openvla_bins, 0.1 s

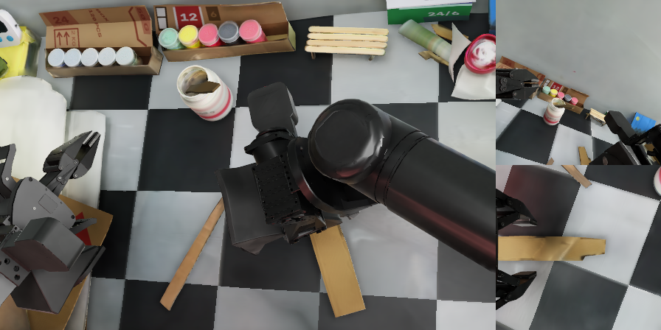R 93 68 851, 29 26 92, 93 -32 -20, 68. L -192 -27 768, 44 -74 51, 58 66 47, 0. Camera 852, -29 -26 -92

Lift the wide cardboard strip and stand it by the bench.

129 128 130 128 128 128 163 128 128 128 128 128 128 0
